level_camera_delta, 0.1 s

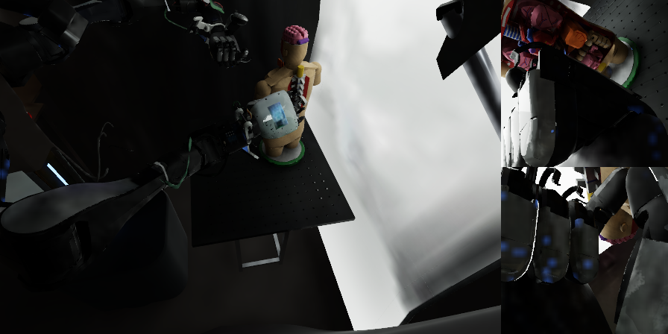R 45 381 544, -8 -19 98, -96 29 -2, 0, tips 52 90 69, 52 66 74, 28 80 14, 41 79 -2, 54 79 -14. L -27 316 771, 87 -30 -39, 4 83 -56, 60, tips 37 -118 76, 38 -32 79, 23 -73 15, 37 -72 0, 52 -72 -12. Camera 630, -1 76 65, 100 2 0

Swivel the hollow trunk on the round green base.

R486498514501506501499t500500500i500500500 L498501500500501500506t500501500i500499500l500500500
